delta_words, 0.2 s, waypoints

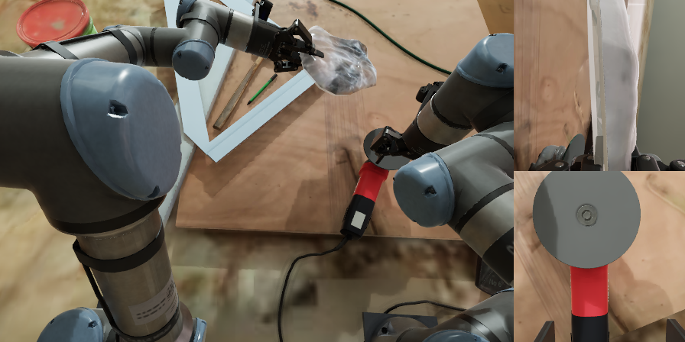R 290 588 276, -1 100 0, 89 1 -45, 87. L 129 536 544, 94 33 -11, 34 -94 9, 21. Camera 752, -2 91 42, 100 2 0

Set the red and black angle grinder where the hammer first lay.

R right 32 up 47 near 1 tipaway 0 close 1 L right 0 close 21
